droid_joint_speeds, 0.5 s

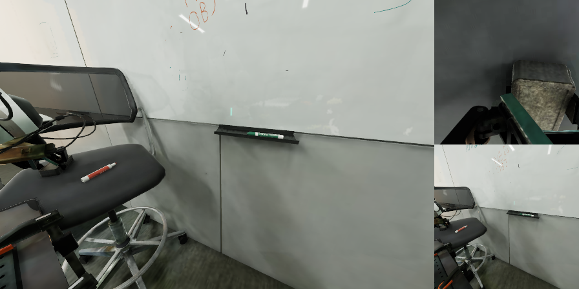R joints 80 33 -25 -141 -38 200 37, 251 478 21, 19 36 -91, -89 46 0, 52. Camera 249 -316 302, 75 55 -38, 59 -81 -2

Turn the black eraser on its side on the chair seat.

[-1.00, -0.32, 1.01, 0.09, 0.06, -0.81, -0.05, 0.87]
